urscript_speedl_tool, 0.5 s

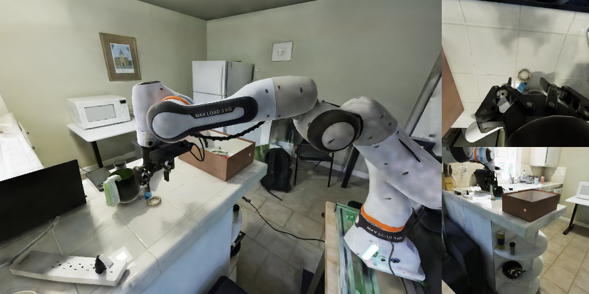R -217 385 505, -6 100 1, -58 -3 -82, 75. Camera 471, 1 42 91, 100 -2 0

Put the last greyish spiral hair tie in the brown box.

speedl(in_tool([-0.018, 0.005, 0.079, 0.00, -0.06, -0.04]), a=5)
rq_move(35)
